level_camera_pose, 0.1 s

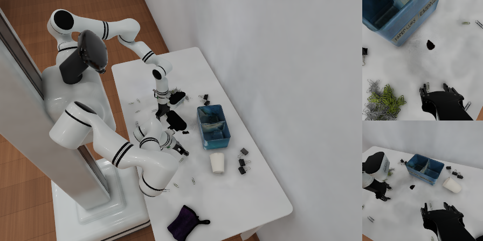R 1 962 534, 34 89 31, 67 0 -74, 62. L -97 1074 782, -4 100 -4, -63 -6 -77, 62. Camera 1088, 0 82 58, 100 0 0
R500741384534589531567500426062 L476768446496600496437494423062

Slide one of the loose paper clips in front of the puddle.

hold
